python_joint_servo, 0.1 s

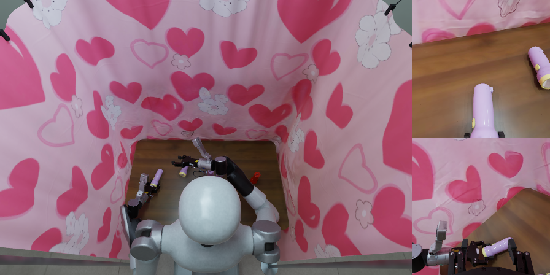R joints 36 16 -42 -102 75 48 -7, 416 167 261, 26 92 -31, 76 -39 -53, 61. L joints 27 10 -25 -114 5 33 -43, 357 334 28, 75 -21 -62, -27 -96 0, 45. Camera -90 7 1364, 51 0 -86, 1 -100 0
right.servo_j([0.631, 0.276, -0.740, -1.775, 1.312, 0.836, -0.114])
right.gripper.move(0.061)
left.servo_j([0.470, 0.179, -0.444, -1.991, 0.082, 0.574, -0.751])
left.gripper.move(0.045)

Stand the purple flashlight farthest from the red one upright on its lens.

right.servo_j([0.594, 0.246, -0.738, -1.790, 1.325, 0.822, -0.196])
right.gripper.move(0.062)
left.servo_j([0.486, 0.172, -0.482, -2.016, 0.034, 0.512, -0.785])
left.gripper.move(0.034)
